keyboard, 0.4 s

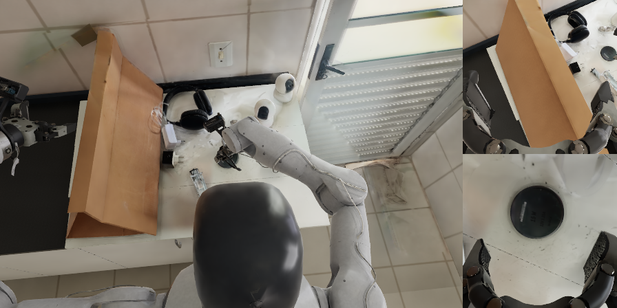R -24 1042 519, -18 95 25, 82 1 58, 116. L -455 676 437, 29 56 78, 94 0 -35, 121. Camera 1107, -2 90 44, 100 2 0

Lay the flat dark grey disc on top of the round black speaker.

R> a5 f10 w2 k1 q1 l1 x1
